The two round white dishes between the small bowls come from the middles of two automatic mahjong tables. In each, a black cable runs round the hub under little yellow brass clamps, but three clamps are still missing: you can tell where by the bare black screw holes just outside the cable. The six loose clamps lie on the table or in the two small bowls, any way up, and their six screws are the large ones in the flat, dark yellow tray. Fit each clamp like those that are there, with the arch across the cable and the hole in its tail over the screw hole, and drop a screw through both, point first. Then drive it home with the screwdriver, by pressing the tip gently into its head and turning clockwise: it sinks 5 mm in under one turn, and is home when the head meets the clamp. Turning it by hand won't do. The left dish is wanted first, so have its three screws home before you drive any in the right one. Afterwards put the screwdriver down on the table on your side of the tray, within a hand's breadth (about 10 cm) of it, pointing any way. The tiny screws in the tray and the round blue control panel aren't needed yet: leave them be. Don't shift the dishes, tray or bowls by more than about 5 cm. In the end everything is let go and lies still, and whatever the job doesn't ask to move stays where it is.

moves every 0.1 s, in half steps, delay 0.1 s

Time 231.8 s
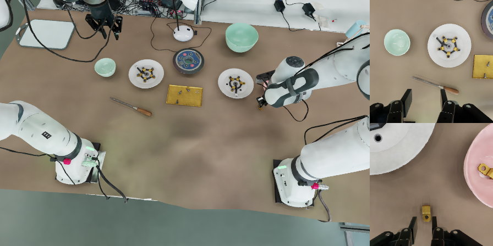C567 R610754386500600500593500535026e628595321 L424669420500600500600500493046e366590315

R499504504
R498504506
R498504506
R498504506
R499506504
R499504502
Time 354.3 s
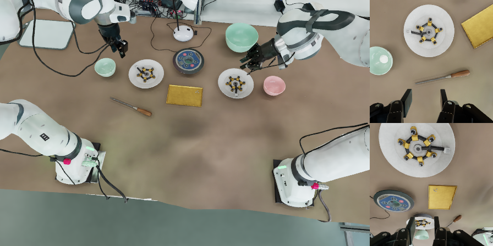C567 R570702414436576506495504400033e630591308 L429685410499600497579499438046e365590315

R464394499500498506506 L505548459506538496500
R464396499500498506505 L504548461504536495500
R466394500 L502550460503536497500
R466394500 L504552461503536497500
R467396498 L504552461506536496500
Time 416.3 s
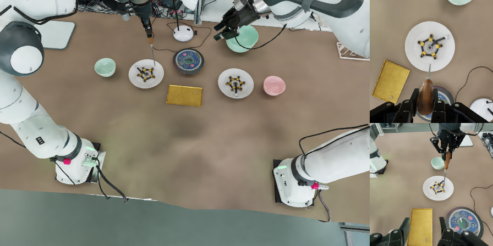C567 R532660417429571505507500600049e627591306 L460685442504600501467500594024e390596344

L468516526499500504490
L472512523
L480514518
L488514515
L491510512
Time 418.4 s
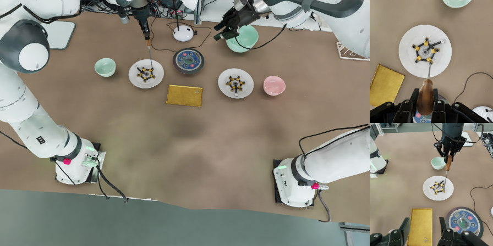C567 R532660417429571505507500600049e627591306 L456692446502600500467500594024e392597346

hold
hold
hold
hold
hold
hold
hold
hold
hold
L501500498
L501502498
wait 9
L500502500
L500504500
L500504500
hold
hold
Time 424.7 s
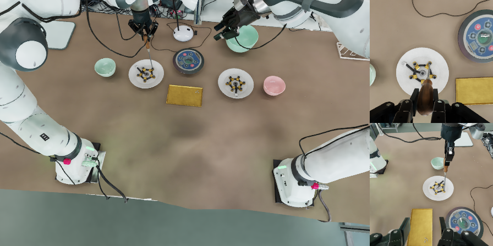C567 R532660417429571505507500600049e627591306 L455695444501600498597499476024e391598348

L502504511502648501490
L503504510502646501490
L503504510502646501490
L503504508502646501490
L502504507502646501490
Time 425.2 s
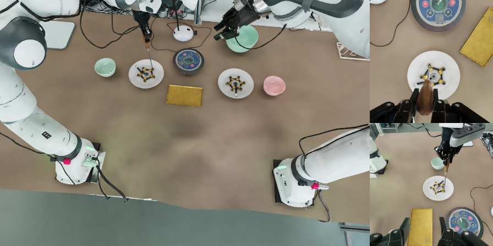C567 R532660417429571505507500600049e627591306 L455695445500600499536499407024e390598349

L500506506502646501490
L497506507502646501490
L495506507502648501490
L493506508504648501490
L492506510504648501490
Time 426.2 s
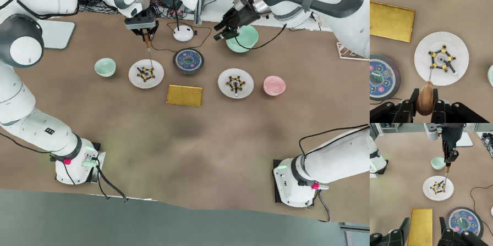C567 R532660417429571505507500600049e627591306 L456696445501600499400501499024e388598350

L499506508502558501490
L501506509502526501490
L501504509502514501490
L501504509502510501490
L501504509502506501490
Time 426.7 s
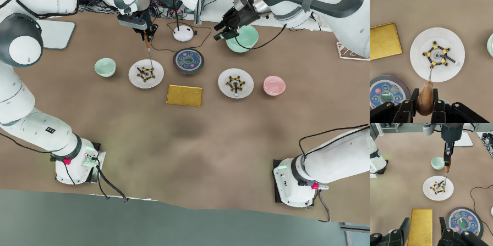C567 R532660417429571505507500600049e627591306 L455696445501600499405501531024e387598350

L501504509
L501504509
L502504507
L500504506
L499504504
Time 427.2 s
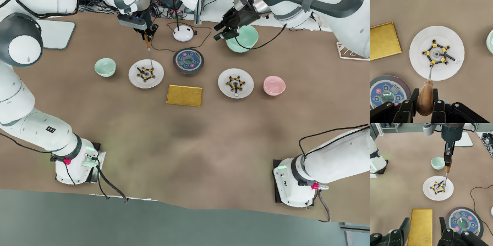C567 R532660417429571505507500600049e627591306 L456696445501600500406501534024e387598351

L499504502
L498504499
L499504497
L497504497
L497504497
L497504497
L497504497
L497504497
L497492497
L497480497
L497456497
L497432497
L500430466
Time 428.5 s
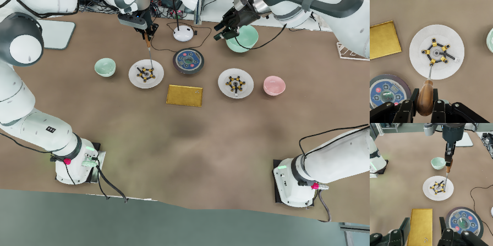C567 R532660417429571505507500600049e627591306 L456695446501600500406501534024e387598351

L502434439
L501444419
L495450423
L489454421503496499490
L486456424501494498490
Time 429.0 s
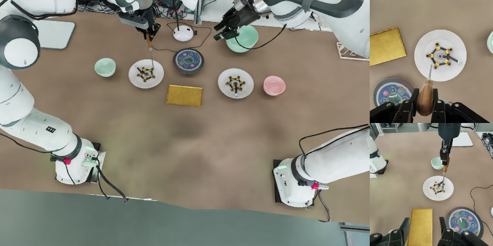C567 R532660417429571505507500600049e627591306 L459691441500600500407500537024e387597348

L487458427501492496490
L489460434501492496490
L491462441503492497490
L492464448503492497490
L493464450503490497490
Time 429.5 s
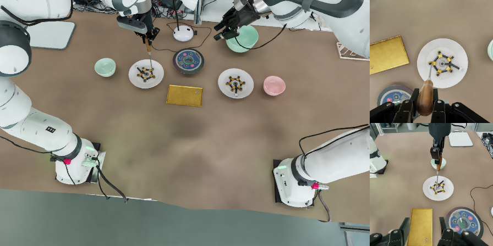C567 R532660417429571505507500600049e627591306 L458689433499600499407500538024e385594342

L494466453504490495490
L496466455504490495490
L494466459504492495490
L494466466504446495490
L494466470504398495490
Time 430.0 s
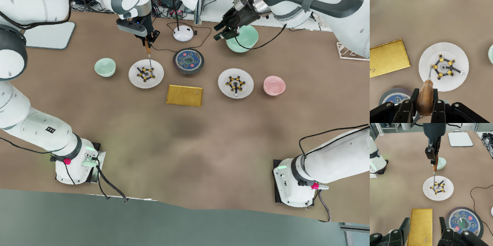C567 R532660417429571505507500600049e627591306 L458689429499600499406499535024e385593339

L495466473504368495490
L495468474504394495490
L494468476503388497490
L491468477505378498490
L491468479505400498490
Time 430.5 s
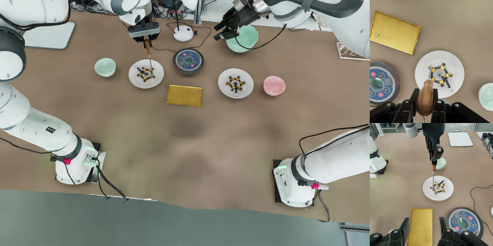C567 R532660417429571505507500600049e627591306 L459689428499600500405499468024e384593338

L489468479505390498490
L486468480504380500490
L486468482504402500490
L486468482504392500490
L486468482504380500490
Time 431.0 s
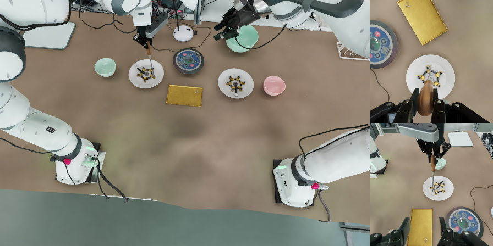C567 R532660417429571505507500600049e627591306 L459689428499600499446499416024e385593338

L484468481504402501490
L484468481504392501490
L484468481504376501490
L483468483503362503490
L483468483503392503490
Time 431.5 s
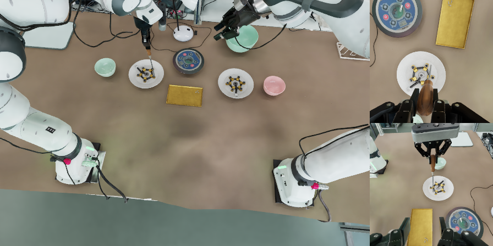C567 R532660417429571505507500600049e627591306 L459689427499600499515500401024e385593338

L483468483501386503490
L484468485501374503490
L484468485501360503490
L486466486501392503490
L485466488501388503490
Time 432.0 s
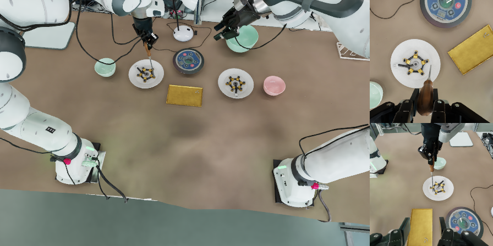C567 R532660417429571505507500600049e627591306 L459689427499600499580500440024e385593338

L487466489499374502490
L489466489500356500490
L489466489500352500490
L491468490500390500490
L492468488498386499490
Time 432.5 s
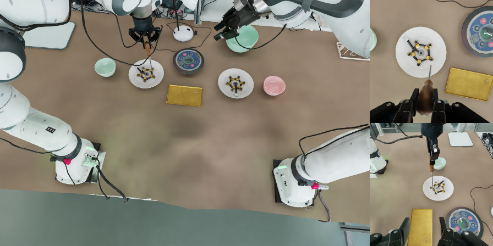C567 R532660417429571505507500600049e627591306 L459689427499600499599502517024e385593338

L492468488499372497490
L494468489499354497490
L494468489499344497490
L494468489499346497490
L495468490500386496490
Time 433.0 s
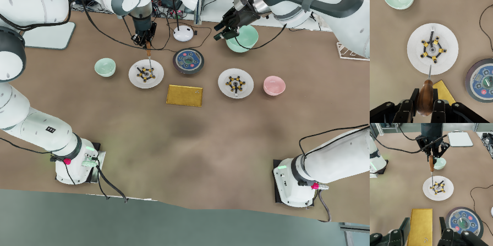C567 R532660417429571505507500600049e627591306 L458689427499600499553502584024e385593338

L495468490500384496490
L495468490500370496490
L495468490501398496490
L495468490502436494490
L495468490502468494490
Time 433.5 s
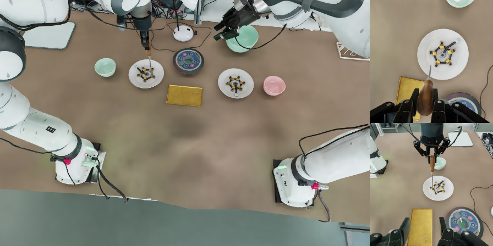C567 R532660417429571505507500600049e627591306 L458689427499600498486501599024e384593338

L494468489502482494490
L494468489502488494490
L494468489502490494490
L492470488501492496490
L492476488
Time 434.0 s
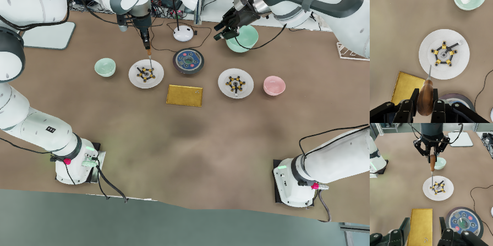C567 R532660417429571505507500600049e627591306 L459687427501600499477502597024e384593337

L492488488
L494498487
L497506490
L500506494
L503504499
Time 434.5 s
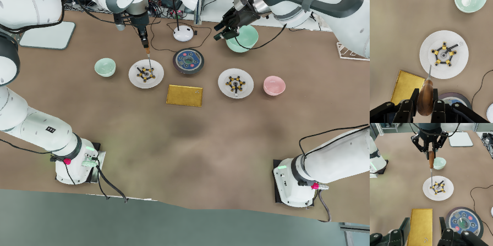C567 R532660417429571505507500600049e627591306 L457684425502600500475501597024e383592334

hold
L503500503
L503500503
L503500503
L505500504
L505500504
L505500504
L502500505
L502500505
L503502503
L503502503
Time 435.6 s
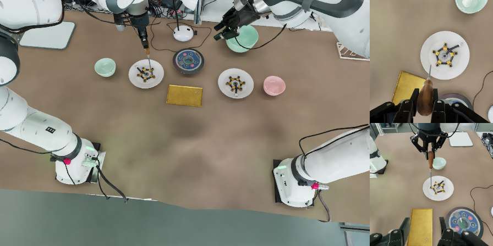C567 R532660417429571505507500600049e627591306 L457684425501600499475501597024e383592334

L503504503
L501502503
hold
hold
hold
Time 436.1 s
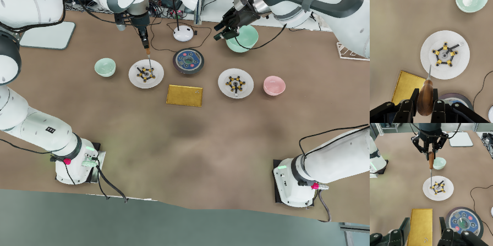C567 R532660417429571505507500600049e627591306 L458685425502600499475502597024e383592335

hold
L499504513
L501510526
L501516537
L503520544
L501518541
L501520532
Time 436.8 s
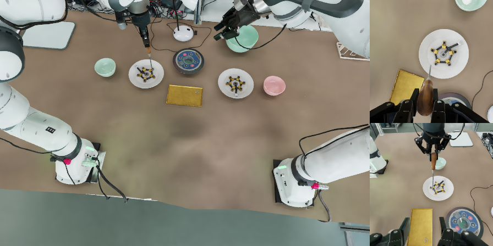C567 R532660417429571505507500600049e627591306 L458686428502600498474503597024e384593338

L498518523506504502490
L496514516506504502490
L497512514507504503490
L497514514508504501490
L497516514508504501490
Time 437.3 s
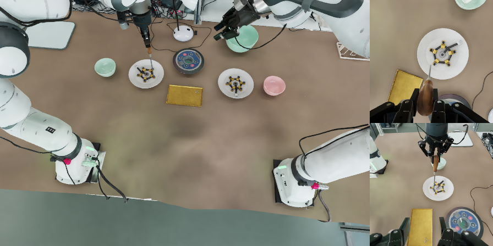C567 R532660417429571505507500600049e627591306 L459689430502600496474504597024e385594341

L498520512508504501490
L496520511508504501490
L495520509506502500490
L495516509506502500490
L495512509506502500490
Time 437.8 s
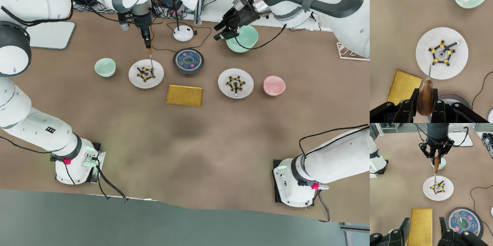C567 R532660417429571505507500600049e627591306 L459691431502600496474504597024e385594342

L495508509508502501490
L495508509508502501490
L495508509508502501490
L493508506508502501490
L494506504506502502490
L494502500
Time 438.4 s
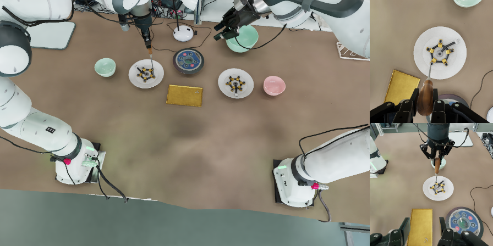C567 R532660417429571505507500600049e627591306 L459692432501600498475502597024e386594342

L496498499
L499496497
L500494496
L500496496
L497496497
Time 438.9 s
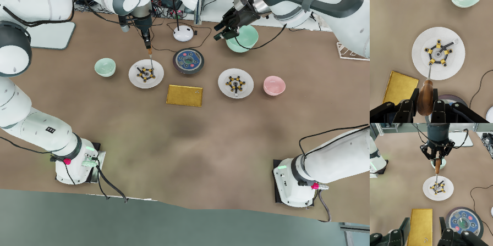C567 R532660417429571505507500600049e627591306 L459693432501600499476501597024e386594342

L497496497
L496496499
L496496499
L496498499
hold
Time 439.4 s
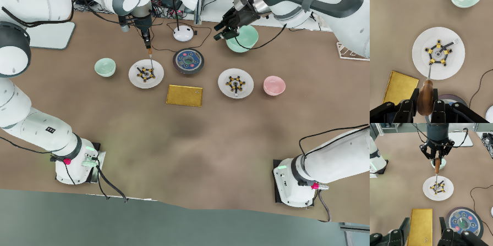C567 R532660417429571505507500600049e627591306 L459692432501600500476500597024e385594341

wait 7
L500502504
L499506508
L499506508
L500506506
L502506505
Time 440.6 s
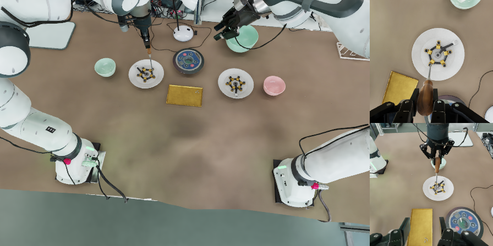C567 R532660417429571505507500600049e627591306 L458692432501600500475500597024e385594341

L502506505
L503506503
L505506504
L505506504
L505504504
L505504504
L505504504
L505504504
L505502504
L504500506
L504498506
L505496504
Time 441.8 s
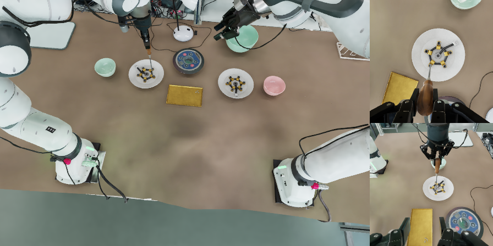C567 R532660417429571505507500600049e627591306 L458693432500600499475501597024e385594342

L503496503
hold
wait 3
L500490500
L500476500
L499454497
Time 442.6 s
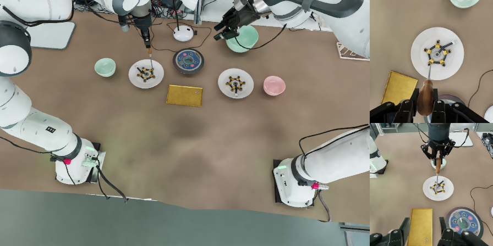C567 R532660417429571505507500600049e627591306 L458692433501600500475500597024e385594342

L498434495
L493446478
L491462467
L489480457
L486490452500500500490
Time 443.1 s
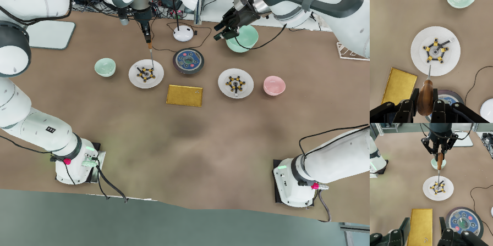C567 R532660417429571505507500600049e627591306 L460685434501600501476500597024e385594341

L484494451
L483496450
L482494452
L484494453
L488494459
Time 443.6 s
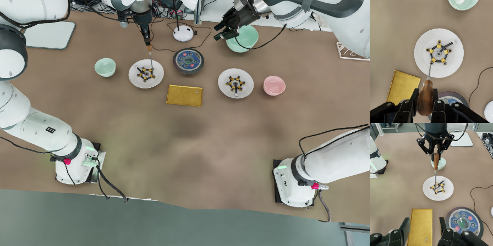C567 R532660417429571505507500600049e627591306 L459686430500600501477499597024e385593339

L490494464501498498490
L492494471
L493494474
L491494477
L490494477
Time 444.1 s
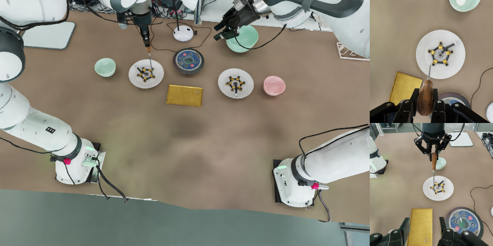C567 R532660417429571505507500600049e627591306 L459686428499600501478499598024e384593337

L491494479
L494494483
L495496490
hold
hold
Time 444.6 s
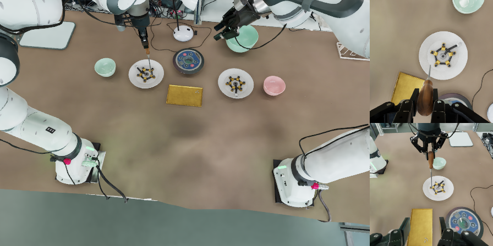C567 R532660417429571505507500600049e627591306 L457684425500600501477499597024e383592333

L502504507
L502504507
L502504507
L503504508
L504504506
L504504506
L505504504
L505502504
L505502504
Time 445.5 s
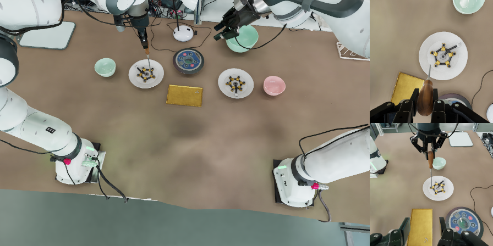C567 R532660417429571505507500600049e627591306 L457685425500600501477499597024e383592333

L505498504
L505498504
L503496503
hold
hold
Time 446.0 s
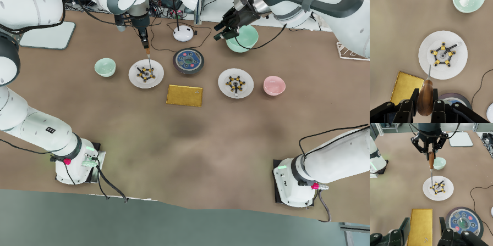C567 R532660417429571505507500600049e627591306 L458685426501600501476499597024e383592334

hold
L497500497
L497500497
L497500497
L497500497
L498506510
L500510522
L502516535498502499490
L503516542
L502514539
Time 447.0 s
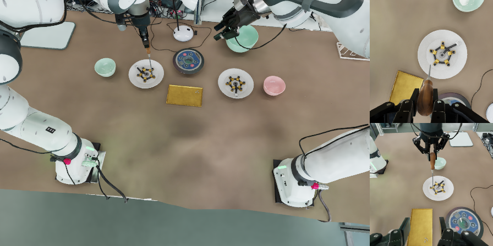C567 R532660417429571505507500600049e627591306 L458686427501600500476500597024e383593336

L501516530
L500518522
L499512515
L498512512504506501490
L498512512506506502490
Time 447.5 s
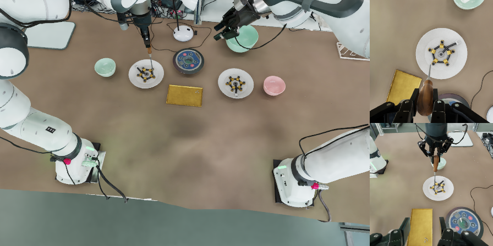C567 R532660417429571505507500600049e627591306 L459689430501600498475502597024e385594340

L497514514506506500490
L497516514506506500490
L496516511506506500490
L494516510506506502490
L493512508506506502490
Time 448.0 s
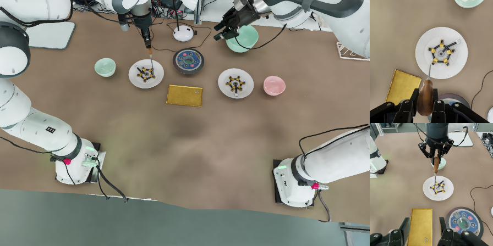C567 R532660417429571505507500600049e627591306 L459691431502600498475503597024e385594341

L493510508506506502490
L492506510506506500490
L492506510506506500490
L492506510506506500490
L491506507506506502490
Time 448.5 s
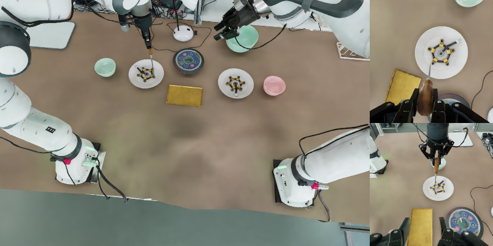C567 R532660417429571505507500600049e627591306 L459692431502600498475502597024e385594342

L492502503
L496500500
L496498499
L496496499
L497496497
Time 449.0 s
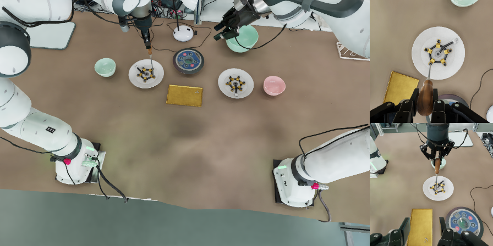C567 R532660417429571505507500600049e627591306 L459693432501600500477500597024e385594341

L499496497
L499496497
L499496497
L499496497
L499496497
L499498497
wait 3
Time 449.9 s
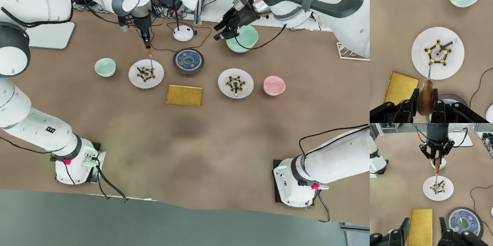C567 R532660417429571505507500600049e627591306 L458692432501600500477500597024e385594341

hold
hold
hold
L500502500
L500504500
L500504500
L502504501
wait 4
L502490501
L502480501
L502478501
L501476503
L502484501
L500494500
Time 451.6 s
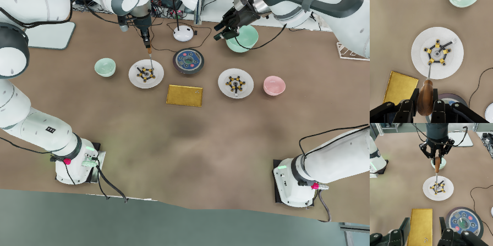C567 R532660417429571505507500600049e627591306 L458691432501600501477499597024e385594340

L500502500
L500506500
L501508498
L501510498
L500510500
L502508501
L504506501
